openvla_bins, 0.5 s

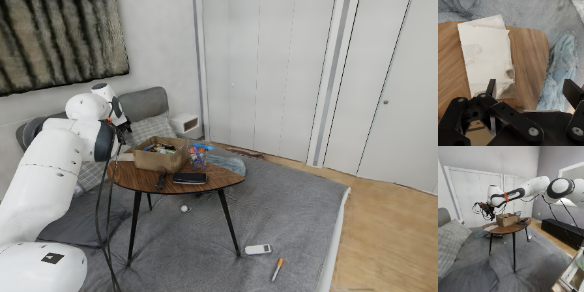R -512 -42 1222, 6 65 76, 10 -76 65, 89. Camera 563, -1 -91 -41

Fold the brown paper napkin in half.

128 128 128 128 128 128 255
